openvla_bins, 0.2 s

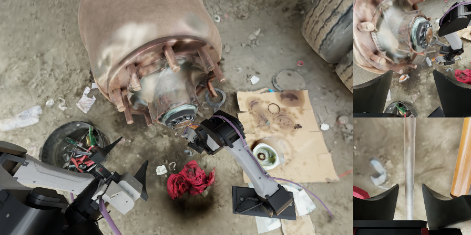R 127 169 1024, -40 8 91, 47 -84 28, 50. L -110 87 409, 56 -67 48, 67 72 21, 87. Camera 1042, -4 -34 -94

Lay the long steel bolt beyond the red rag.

136 126 106 128 127 129 147 128 128 128 128 128 128 254
